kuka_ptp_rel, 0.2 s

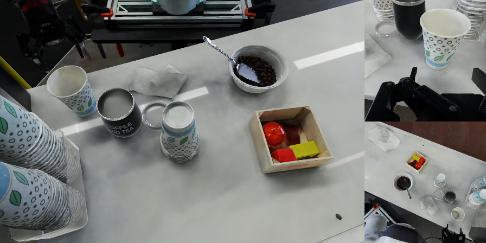R joints -47 15 -16 -144 80 116 23, 351 -278 79, 75 40 -53, 48 -88 1, 83. Camera 745 21 532, -46 -1 -89, 0 100 -2

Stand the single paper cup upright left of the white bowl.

PTP_REL {A1 0.07, A2 0.63, A3 0.71, A4 0.11, A5 1.17, A6 0.30, A7 -0.55}
GRIP(83.8)
